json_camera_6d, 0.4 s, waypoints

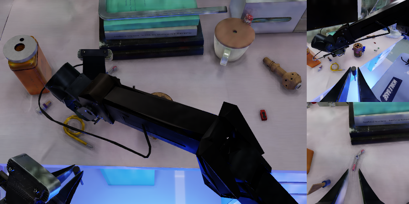R -129 -45 759, -2 -31 95, 100 -1 1, 22. L -130 117 489, 55 -51 66, 82 50 -29, 11. Camera 682, -1 -48 -88
{"right": {"position": [-0.129, -0.045, 0.759], "rotation": [-0.003, -0.952, -0.306, 1.000, -0.007, 0.014], "gripper": 0.022}, "left": {"position": [-0.130, 0.117, 0.489], "rotation": [0.183, -0.698, -0.692, 0.815, 0.501, -0.290], "gripper": 0.011}}

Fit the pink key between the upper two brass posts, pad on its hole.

{"right": {"position": [-0.132, -0.043, 0.785], "rotation": [0.000, -0.954, -0.299, 1.000, -0.007, 0.024], "gripper": 0.023}, "left": {"position": [-0.130, 0.117, 0.489], "rotation": [0.175, -0.700, -0.693, 0.813, 0.499, -0.299], "gripper": 0.004}}
